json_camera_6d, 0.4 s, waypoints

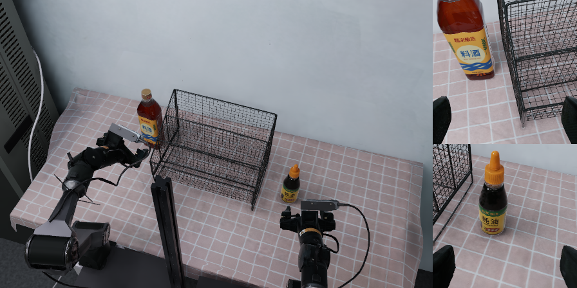R 248 188 1197, 11 -33 94, 99 1 -11, 85. L -253 7 1284, 35 -18 92, 87 43 -25, 85. Camera 1223, 0 -64 -77
{"right": {"position": [0.248, 0.188, 1.197], "rotation": [-0.030, -0.944, -0.328, 0.994, 0.007, -0.110], "gripper": 0.085}, "left": {"position": [-0.253, 0.007, 1.284], "rotation": [0.344, -0.886, -0.309, 0.869, 0.426, -0.252], "gripper": 0.085}}

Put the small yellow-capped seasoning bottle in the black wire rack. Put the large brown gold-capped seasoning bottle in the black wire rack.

{"right": {"position": [0.244, 0.147, 1.213], "rotation": [-0.024, -0.978, -0.205, 0.999, -0.015, -0.047], "gripper": 0.076}, "left": {"position": [-0.246, -0.057, 1.304], "rotation": [0.343, -0.890, -0.301, 0.837, 0.435, -0.332], "gripper": 0.076}}
